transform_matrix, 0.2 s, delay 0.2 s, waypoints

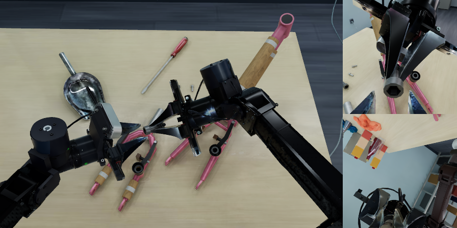R 291 28 267, -9 89 -45, -83 -31 -46, 12. L 273 64 275, 45 -87 -23, -89 -46 2, 33. Camera -11 -6 849, 50 0 -86, 0 -100 0
right matrix: 0.546 -0.833 -0.089 0.291 -0.332 -0.313 0.890 0.028 -0.770 -0.456 -0.447 0.267; gripper: 0.012
left matrix: 0.120 -0.887 0.446 0.273 -0.195 -0.461 -0.865 0.064 0.973 0.017 -0.229 0.275; gripper: 0.033

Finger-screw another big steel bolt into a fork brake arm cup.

right matrix: 0.550 -0.830 -0.090 0.291 -0.328 -0.314 0.891 0.028 -0.768 -0.461 -0.444 0.267; gripper: 0.000
left matrix: 0.115 -0.889 0.443 0.276 -0.189 -0.458 -0.869 0.056 0.975 0.016 -0.220 0.275; gripper: 0.000
